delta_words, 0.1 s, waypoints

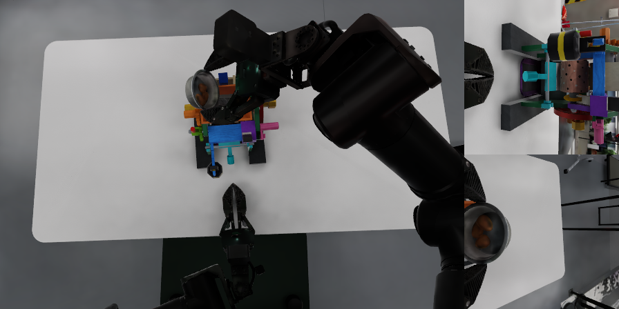R -63 561 216, -72 69 6, 7 -2 100, 78. L -5 840 49, -8 29 95, 100 0 8, 0. Camera 867, -1 99 17, 100 1 0

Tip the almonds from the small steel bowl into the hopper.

R right 8 down 5 near 2 tipleft 13 close 15 L right 0 open 1
